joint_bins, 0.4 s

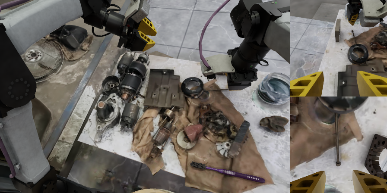R joints 25 140 130 -73 -4 -84, 452 -86 72, 8 13 -99, 94 32 12, 32. L joints -2 123 107 -52 57 64, 473 156 179, 17 -84 -51, -98 -21 1, 39. Camera 95 -23 561, 42 30 -86, 33 -93 -16

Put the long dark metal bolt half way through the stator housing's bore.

128 128 128 128 129 128 85 128 128 128 128 127 128 108
